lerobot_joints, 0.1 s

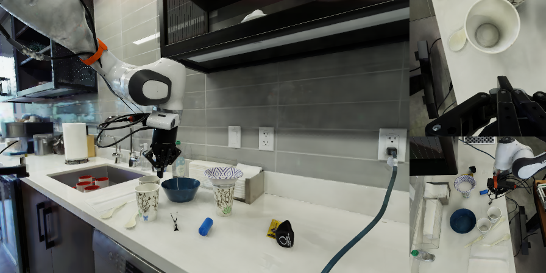R joints 1 -11 5 -133 17 124 93, 483 101 181, 2 26 -96, 100 -10 -1, 0. Camera 113 -433 359, 74 67 -9, 67 -74 -1
{"j1.pos": 0.8, "j2.pos": -11.1, "j3.pos": 4.9, "j4.pos": -133.1, "j5.pos": 17.4, "j6.pos": 124.0, "j7.pos": 92.9, "grip.pos": 1}

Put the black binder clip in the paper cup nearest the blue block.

{"j1.pos": 0.8, "j2.pos": -10.7, "j3.pos": 4.9, "j4.pos": -133.0, "j5.pos": 17.5, "j6.pos": 124.1, "j7.pos": 92.3, "grip.pos": 0}
